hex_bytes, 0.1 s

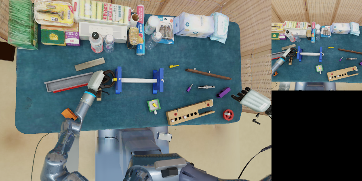R 674 709 0, -7 100 4, -94 -8 33, 30, tips -18 96 117, -36 120 140, -40 78 98, -55 78 85, -68 79 71. L 58 855 92, 96 27 3, -3 -2 100, 13, tips -7 100 110, 11 112 144, 17 79 86, 33 80 75, 51 81 70. Camera 948, 20 98 4, 98 -20 0

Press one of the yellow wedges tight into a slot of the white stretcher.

800800800800800800A7D8008008008008008008008008008008008008008008007FC7FF7FF800800800FFF800800800800800800800800800800800800800800800
